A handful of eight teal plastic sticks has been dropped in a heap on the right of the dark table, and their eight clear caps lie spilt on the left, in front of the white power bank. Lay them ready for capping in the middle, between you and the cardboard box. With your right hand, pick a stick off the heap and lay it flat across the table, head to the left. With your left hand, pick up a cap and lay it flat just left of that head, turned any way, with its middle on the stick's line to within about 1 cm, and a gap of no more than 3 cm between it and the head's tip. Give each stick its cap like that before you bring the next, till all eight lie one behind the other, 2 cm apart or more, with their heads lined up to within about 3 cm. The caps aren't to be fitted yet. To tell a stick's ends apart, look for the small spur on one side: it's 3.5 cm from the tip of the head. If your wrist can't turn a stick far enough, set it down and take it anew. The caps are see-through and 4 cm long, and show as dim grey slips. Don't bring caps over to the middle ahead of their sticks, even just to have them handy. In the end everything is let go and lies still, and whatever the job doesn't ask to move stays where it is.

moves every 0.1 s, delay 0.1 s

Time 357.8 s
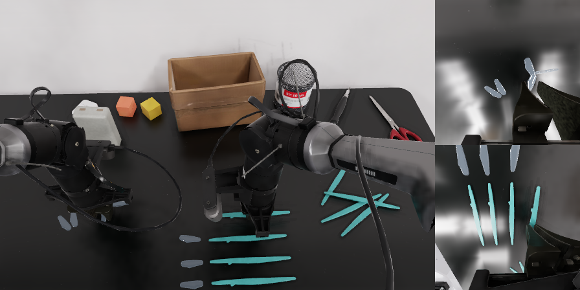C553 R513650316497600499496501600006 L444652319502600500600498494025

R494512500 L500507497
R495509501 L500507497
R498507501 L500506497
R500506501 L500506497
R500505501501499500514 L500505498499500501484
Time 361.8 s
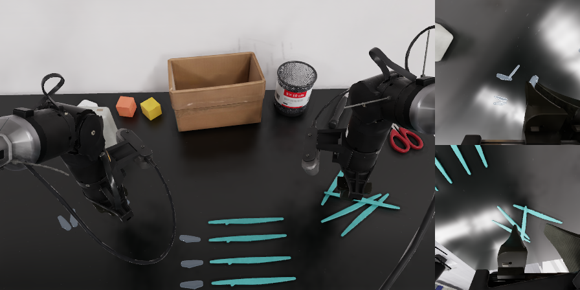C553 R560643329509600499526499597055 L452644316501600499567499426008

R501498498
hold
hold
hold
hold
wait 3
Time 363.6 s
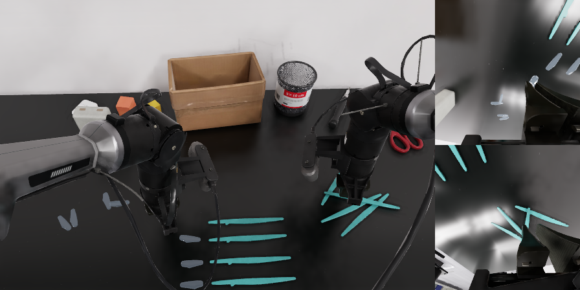C553 R560648328509600498525500597022 L473645315489599500530503405008

R500518500 L526516496495519508494
R500514500 L521520497495518508494
R500511500 L512520498497512506494
R500509500 L504518499498506504494
R500508499 L499514500499502502494
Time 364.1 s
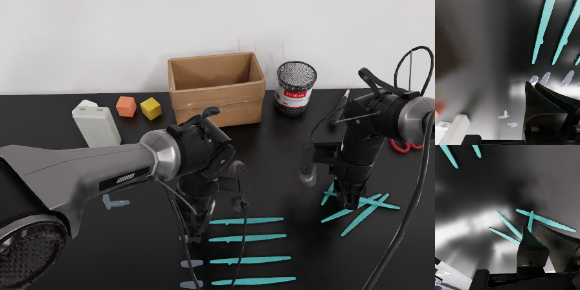C553 R560652329509600498525500597022 L483650313481598499507500400008

R501507499 L499511501
R500507499 L498509501
R500506499 L496508501
R500504499500500499486 L495508501500501501514
R500502500500500500486 L495507500499501502512
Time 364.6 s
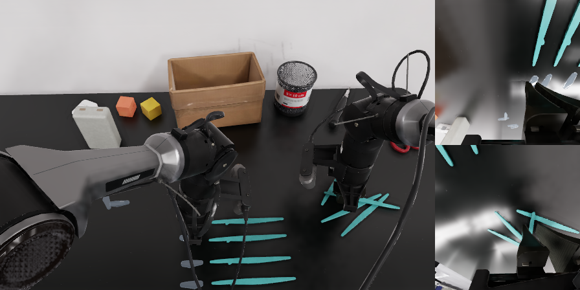C553 R561653329510600499526499597015 L483651313481598499506500400010

R500501499499500500493 L495507500499500502509
R499501497 L496507500
R499501498 L497507501
R499501498 L497507501
R500495498499500500493 L495496501500498500500
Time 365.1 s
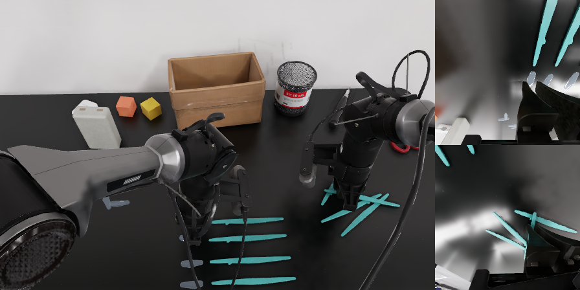C553 R561653329510600499526498597007 L482652313480598498505499400019

R500489498499500500493 L494485502501495499500
R500484498499501500495 L482480505502489497500
R499480500500502500495 L471477508503484496500
R497478503502510501495 L460482510503480496540
R495479504503518501495 L458488510502479495540
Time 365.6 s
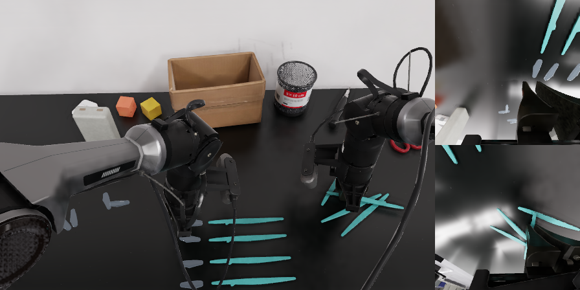C553 R561651327511599496527501596006 L477647316482598499514502401026

R495483504503516501495 L473493506501485496528
R493485504502518501495 L475495507502485495508
R491485504502520501495 L472496509503483494500
R493487504502516501495 L478496506502486494500
R492489502502518501495 L474496508502485494500
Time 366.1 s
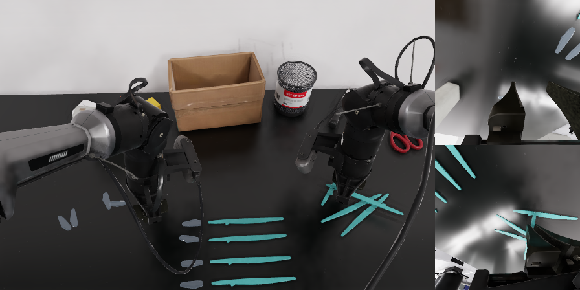C553 R559647328510599494552500586006 L461645320486599497538503408060

R491490502502520501495 L471496509502484493500
R492490502502516501495 L479496507502488494500
R491491503501517501495 L476496508502487494500
R491492503501518501495 L477496508502487494500
R492492503501517501495 L479496507502488495500
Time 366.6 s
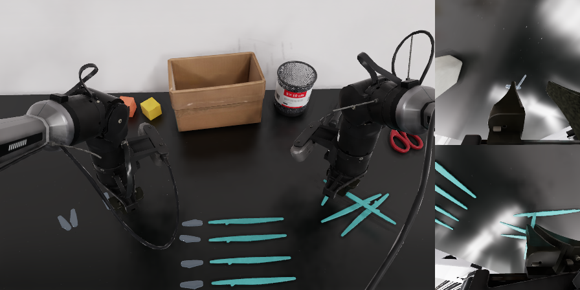C553 R556646327508599493569500572006 L451645324493600497554502416060

R492492502501516501495 L480496507502488495500
R493493502501515501495 L484496506502489495500
R493493502502514501495 L486496505502490495500
R494493502502512501495 L489496504502492495500
R495493503501508501495 L492496503502494496500
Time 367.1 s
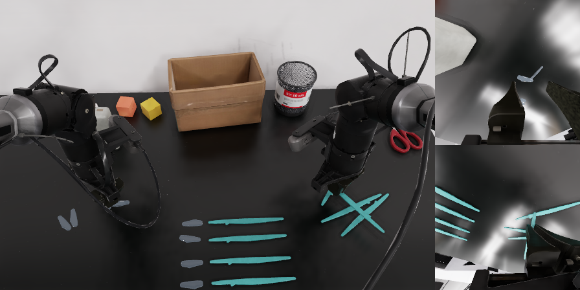C553 R554646327507599491581500558006 L443645326497600498565500424060

R493493503501512501495 L498496502502476496500
R491492502501517501495 L501497501501457497500
R491493502501517501495 L502497500501455497500
R491493502501518501495 L502497500501450497500
R490493502501519501495 L502497500501446497500
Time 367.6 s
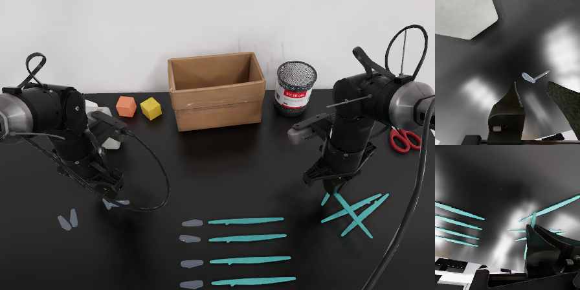C553 R552645327505599490591500542006 L442645327499600498589500454060

R491493502502517501495 L502497500501452498500
R494494503502511501495 L502497500501445498500
R496494503501505501495 L502497500501438497500
R497494503 L503497500501453498500
R498494503 L503497500501473498500
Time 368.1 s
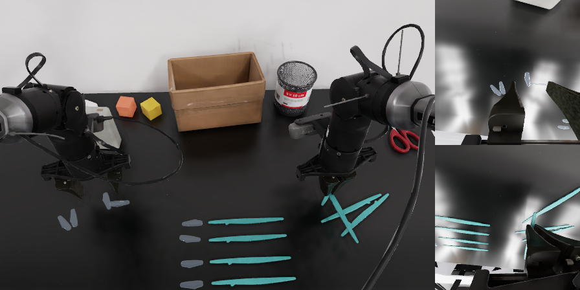C553 R549645326503599490596500527006 L443645329500600499594501533060

R498494503 L503497500501490498500
R499495503 L503497500501496498500
R499495502 L503497500
R499497501 L503497500
R500498501 L502497500
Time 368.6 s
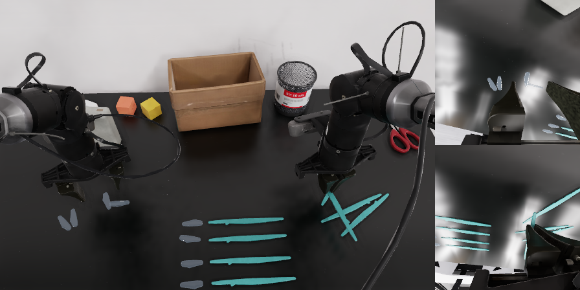C553 R549644327503599490596500527006 L443645329500600499592500539060

R500498501 L501498500
R500498501
hold
hold
hold
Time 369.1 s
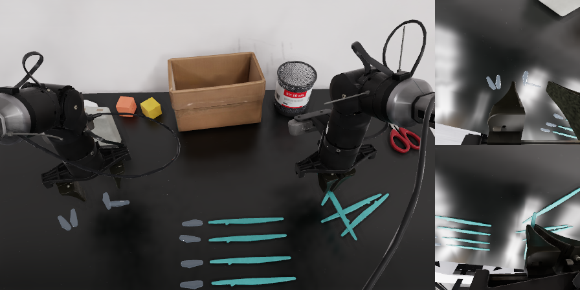C553 R549644327503600490596500527006 L444644329501600500592499540060

hold
R500500500501523498495 L500500500500500501464
R500500500502547495495 L500500500500500501464
R500500500502565493495 L500500500500500500478
R501501500502571493495
R500501500502572493495 L499503501
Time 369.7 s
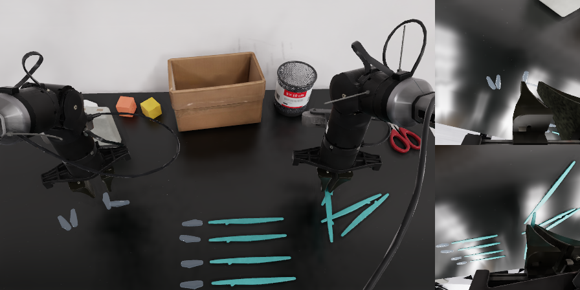C553 R548643328503600491595494468006 L444644329501600500591499541025

R501501500502572493495 L499505502
R488502498502556497495 L499507502
R474504497502540500495 L498510501
R463505497502527503495 L498512500
R458506498503523505495 L498514499
